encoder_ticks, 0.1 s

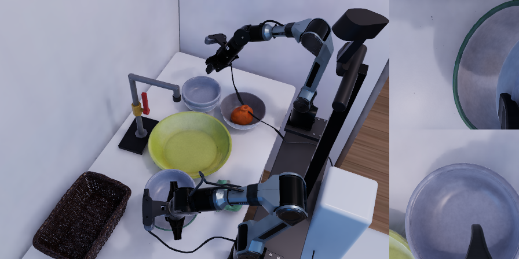R joints -5 87 -58 13 36 19, 374 -303 163, 48 9 -87, -44 -84 -33, 42. L joints 17 68 -40 -20 53 -4, 238 317 147, 32 -19 -93, 48 -81 34, 6. Camera -46 754 1186, 27 -57 -78, -90 -43 0
1996,3042,1393,2199,2454,2259,42,2239,2822,1587,1817,2648,2000,6

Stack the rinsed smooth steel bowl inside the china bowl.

1995,3047,1387,2192,2444,2269,42,2239,2821,1587,1816,2648,2001,0
